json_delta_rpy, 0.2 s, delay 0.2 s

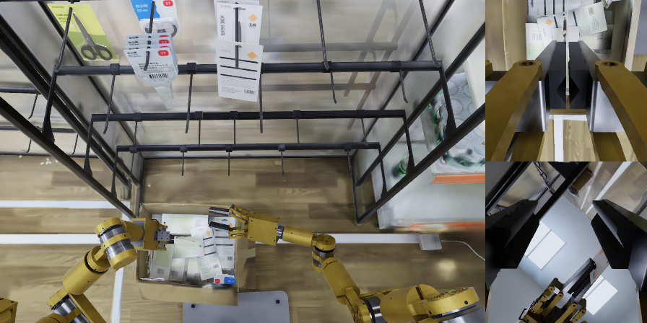R 389 50 519, 30 93 -21, -74 9 -67, 44. L 316 187 555, 9 -21 -97, -99 7 -10, 2. Camera 68 -50 1909, 35 -1 -94, -5 -100 -1

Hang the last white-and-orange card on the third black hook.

{"right": {"grip": 0.49}, "left": {"position": {"x": 11.7, "y": -4.5, "z": -1.4}, "rotation": {"roll": -1.2, "pitch": -3.2, "yaw": -0.5}, "grip": 0.00}}
